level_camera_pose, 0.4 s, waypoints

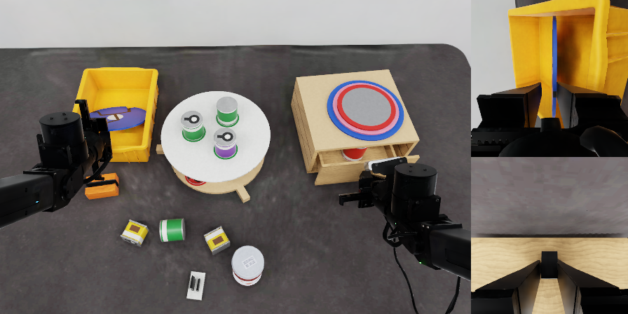R 273 690 355, -8 65 76, -99 0 -11, 16. L -285 646 463, 2 53 85, 0 85 -53, 16. Camera 734, -1 86 51, 100 1 0
R568672339492565576401500489016 L429661366502553585500585447016

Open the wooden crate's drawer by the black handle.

R569672329492565575401500489000
